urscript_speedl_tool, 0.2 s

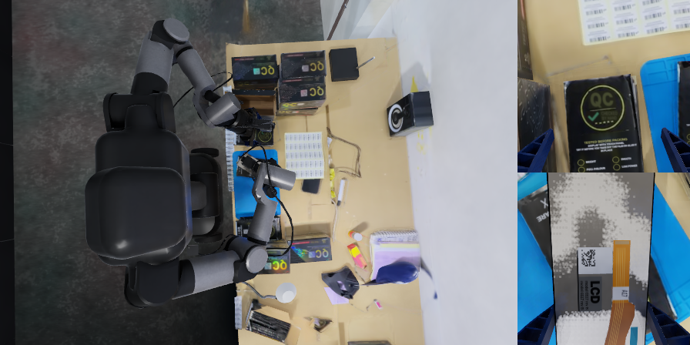R 12 1127 83, -16 98 14, 52 -3 85, 70. L -3 1064 246, 46 89 -5, -10 -1 -100, 88. Camera 1174, 0 100 7, 100 0 0

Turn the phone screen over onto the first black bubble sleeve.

speedl(in_tool([-0.018, 0.000, 0.012, 0.10, -0.07, 0.16]), a=5) # right
rq_move(104) # right
speedl(in_tool([-0.004, -0.008, 0.009, 0.12, 0.03, -0.08]), a=5) # left
rq_move(35) # left
